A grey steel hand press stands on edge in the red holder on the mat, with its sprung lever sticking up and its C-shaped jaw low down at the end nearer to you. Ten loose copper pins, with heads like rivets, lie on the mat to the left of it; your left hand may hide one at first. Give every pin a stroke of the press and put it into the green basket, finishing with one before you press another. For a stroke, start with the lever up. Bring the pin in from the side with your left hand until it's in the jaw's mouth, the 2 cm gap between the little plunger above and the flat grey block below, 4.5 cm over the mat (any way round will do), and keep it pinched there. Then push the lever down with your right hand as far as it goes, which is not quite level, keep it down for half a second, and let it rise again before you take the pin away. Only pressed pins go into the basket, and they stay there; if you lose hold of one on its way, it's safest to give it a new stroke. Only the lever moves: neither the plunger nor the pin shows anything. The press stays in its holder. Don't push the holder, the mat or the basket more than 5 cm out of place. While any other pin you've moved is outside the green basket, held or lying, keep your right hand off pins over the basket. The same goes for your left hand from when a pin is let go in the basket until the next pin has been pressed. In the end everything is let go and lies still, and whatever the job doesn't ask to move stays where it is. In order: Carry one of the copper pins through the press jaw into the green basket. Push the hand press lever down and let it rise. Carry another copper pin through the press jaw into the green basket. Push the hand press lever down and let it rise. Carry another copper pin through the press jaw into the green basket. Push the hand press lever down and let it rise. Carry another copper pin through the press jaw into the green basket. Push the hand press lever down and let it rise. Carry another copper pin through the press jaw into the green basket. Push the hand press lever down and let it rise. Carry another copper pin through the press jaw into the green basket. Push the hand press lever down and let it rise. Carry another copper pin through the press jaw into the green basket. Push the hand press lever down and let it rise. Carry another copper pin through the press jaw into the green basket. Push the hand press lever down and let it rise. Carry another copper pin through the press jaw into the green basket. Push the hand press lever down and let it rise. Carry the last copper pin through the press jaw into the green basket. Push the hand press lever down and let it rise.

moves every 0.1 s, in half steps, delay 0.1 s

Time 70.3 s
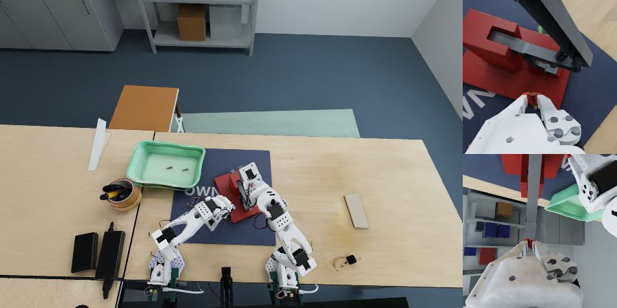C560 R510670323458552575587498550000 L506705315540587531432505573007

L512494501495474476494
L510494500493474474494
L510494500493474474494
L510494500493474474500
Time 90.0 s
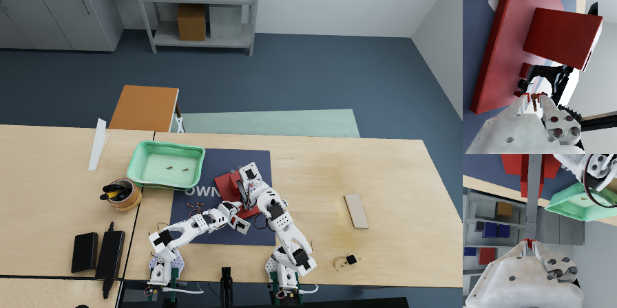C560 R510670323458552575587498550000 L513704318571550549474584452009

L507508512504498498492
L507508512
L502508508
L498506504
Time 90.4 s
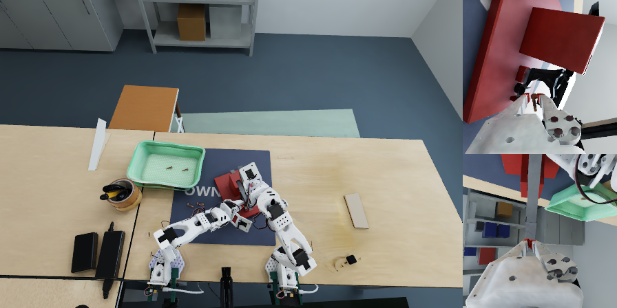C560 R510670323458552575587498550000 L515705320572548550476585453009

L498504504
L498504504
L498502504
L498502504
L498504504
hold
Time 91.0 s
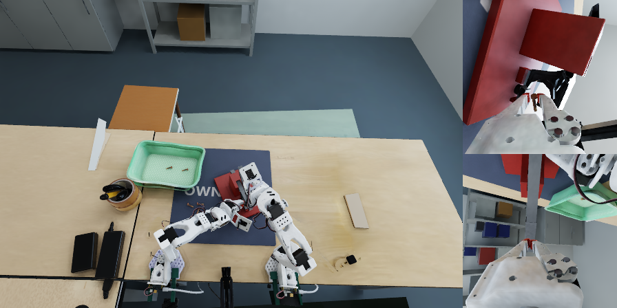C560 R510670323458552575587498550000 L515705320571548551476585453009

hold
hold
R496514510498500500500
R491526522498502500500
R486542533
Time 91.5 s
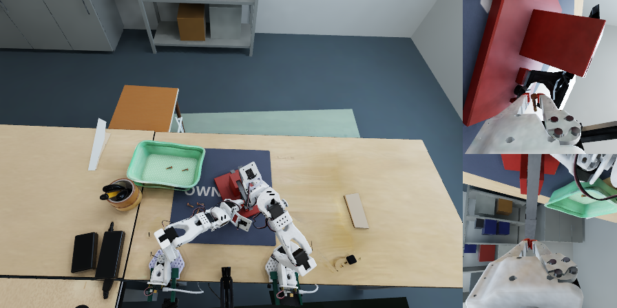C560 R509670324457550576586498550000 L514705321571548551476585453009

R486550537498502498500
R490552532494502498500
R495554522492502496500
R497550514492502496500
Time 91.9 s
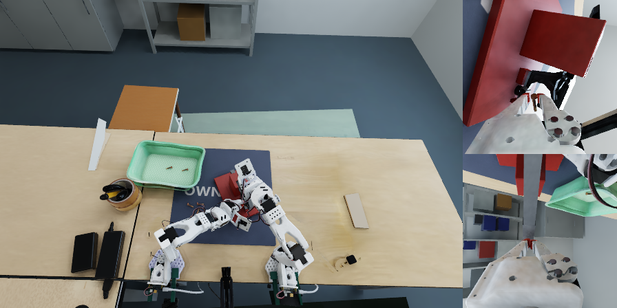C560 R506675330456545578587498550000 L514706321571548551476585453009

R500548510490502494500
R500546508490502494500
R502542506490502494500
R504540504490502494500
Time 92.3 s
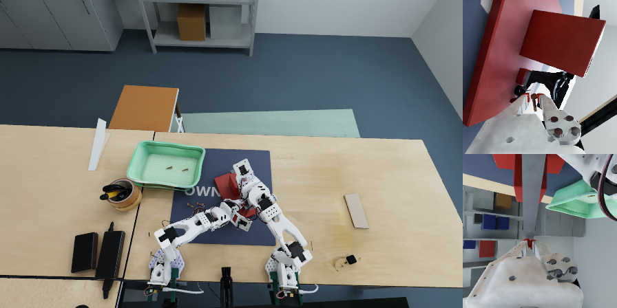C560 R505679332456544578587498550000 L514706321571548551476585453009

R502538504490502494500
R502540504490502494500
R502540504490502494500
R504534502490502494500
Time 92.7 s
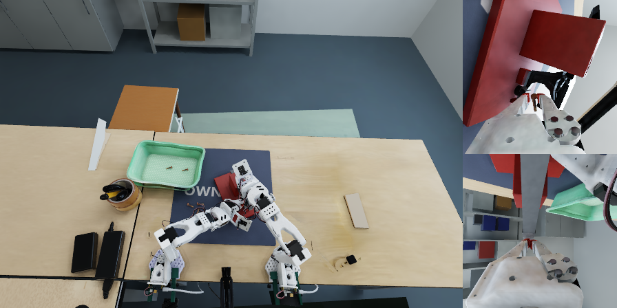C560 R504682334456545578587498550000 L514706321571548551476585453009

R504528500490502494500
R504526498490502494500
R504526498492502494500
R506526500492502494500
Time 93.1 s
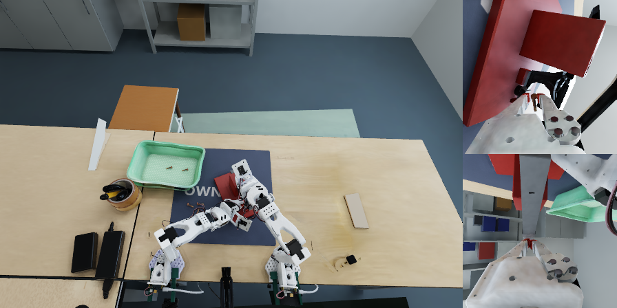C560 R504683334456545578587498550000 L514706321571548551476585453009

R506524500490502494500
R504518498492502496500
R504512498
R502508500
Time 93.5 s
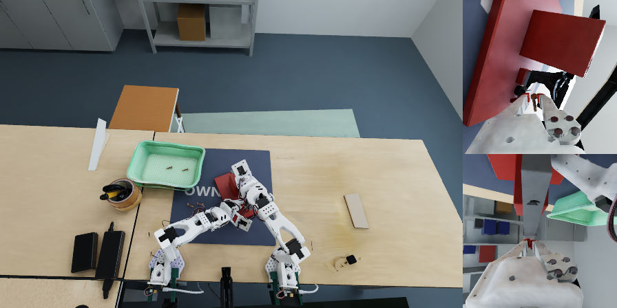C560 R504684334457547577587498550000 L514706321571548551476585453009

R502506498
R502506498
R502506500
R502506500
R500504498
R500504500
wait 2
R505474488
R509448478
R507444484506500502500
R505428478514498509500
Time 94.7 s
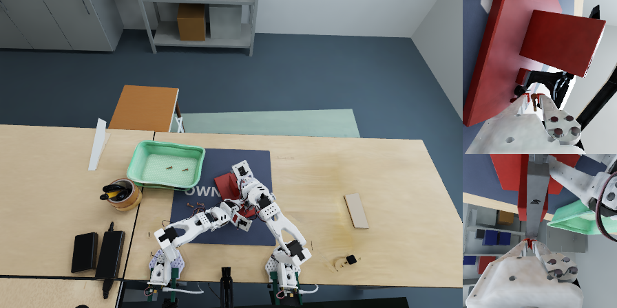C560 R507684331461556573587497549000 L514705321571548551476585453009

R508416464516496509500
R505422470516496511500
R503432476516496511500
R503436474516496511500
